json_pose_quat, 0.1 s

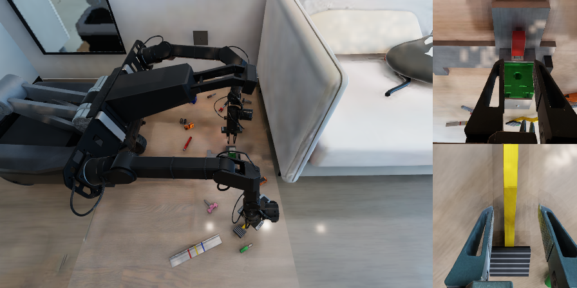R 426 -349 28, 11 11 -99, 73 -68 1, 39. L 338 59 70, 2 -31 -95, 100 6 1, 24. Camera 287 -663 980, -2 61 -79, 100 5 1
{"right": {"position": [0.426, -0.349, 0.028], "rotation": [0.026, -0.914, -0.397, -0.074], "gripper": 0.039}, "left": {"position": [0.338, 0.059, 0.070], "rotation": [0.116, 0.678, 0.718, -0.106], "gripper": 0.024}}

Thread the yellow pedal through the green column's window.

{"right": {"position": [0.427, -0.344, 0.019], "rotation": [0.031, -0.914, -0.398, -0.076], "gripper": 0.034}, "left": {"position": [0.337, 0.059, 0.070]}}
